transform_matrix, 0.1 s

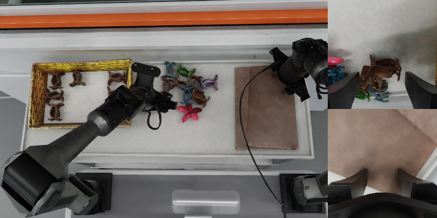R 310 -270 -60, 4 2 -100, 90 44 5, 51. L 268 102 -22, 33 -18 -93, 31 95 -7, 67. Camera 3 0 846, 25 8 -96, -2 -100 -9
right matrix: -0.442 0.896 0.041 0.310 0.897 0.442 0.018 -0.270 -0.002 0.045 -0.999 -0.060; gripper: 0.051
left matrix: -0.891 0.309 0.332 0.268 0.262 0.948 -0.180 0.102 -0.371 -0.073 -0.926 -0.022; gripper: 0.067

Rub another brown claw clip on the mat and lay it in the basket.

right matrix: -0.458 0.889 0.001 0.300 0.889 0.458 0.005 -0.272 0.004 0.003 -1.000 -0.064; gripper: 0.050
left matrix: -0.893 0.306 0.329 0.273 0.261 0.949 -0.176 0.099 -0.366 -0.072 -0.928 -0.039
